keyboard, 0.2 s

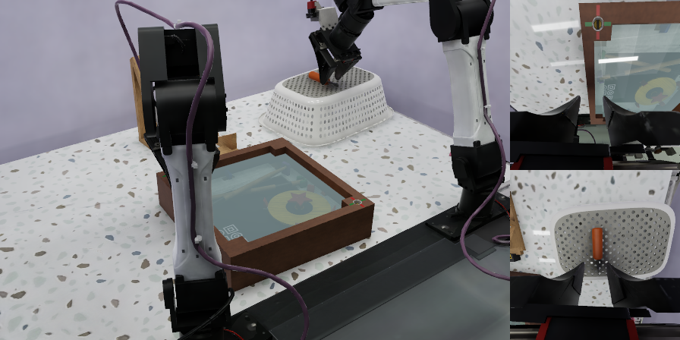R 182 519 1337, -37 81 45, 79 3 61, 47. L -119 541 864, -11 98 16, 86 1 51, 47. Camera 654, 0 51 86, 100 0 0

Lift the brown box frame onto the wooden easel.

R> a2 r2 s20 k2 e1 L> r1
